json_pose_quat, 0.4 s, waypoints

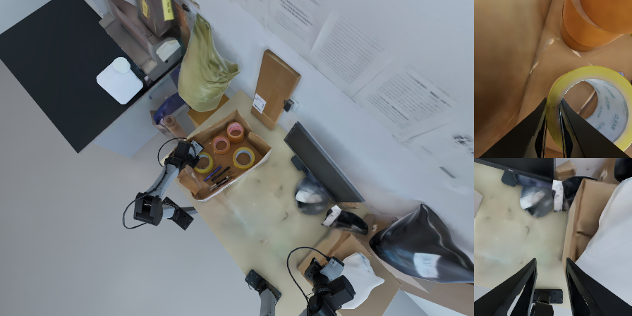R 274 -349 306, 48 2 -88, 3 -100 -1, 43. L 326 412 61, 42 0 -91, 0 -100 1, 20. Camera 265 62 1235, 16 13 -98, 61 -79 0
{"right": {"position": [0.274, -0.349, 0.306], "rotation": [0.006, -0.969, -0.013, -0.246], "gripper": 0.043}, "left": {"position": [0.326, 0.412, 0.061], "rotation": [0.003, 0.976, 0.002, 0.217], "gripper": 0.020}}

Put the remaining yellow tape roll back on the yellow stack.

{"right": {"rotation": [0.007, -0.969, -0.013, -0.246], "gripper": 0.044}, "left": {"position": [0.346, 0.378, 0.211], "rotation": [-0.009, 0.975, 0.084, 0.204], "gripper": 0.000}}
